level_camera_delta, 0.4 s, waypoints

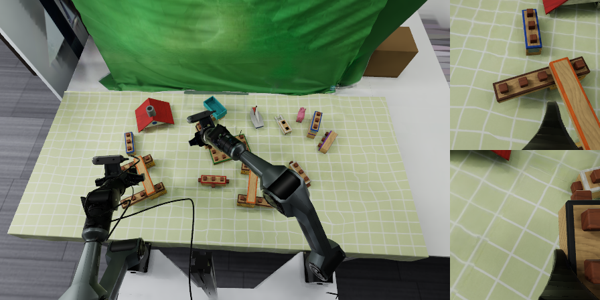R -83 892 517, -28 83 48, 89 4 45, 31. L -326 820 339, -7 74 67, 99 -1 12, 45. Camera 977, 0 89 46, 100 0 0

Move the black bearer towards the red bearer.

R456554462495500493469 L500500500500500500501
